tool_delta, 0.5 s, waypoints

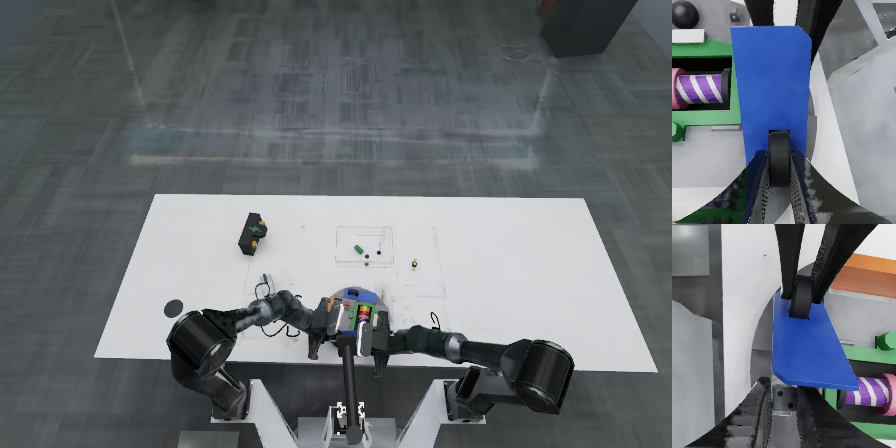R 56 987 234, -55 82 17, 13 -12 98, 13. L -21 987 255, 59 80 -13, -20 -1 -98, 12. Camera 1059, -2 85 53, 100 2 0

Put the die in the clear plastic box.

R501518471501499508487 L500500500500500500488
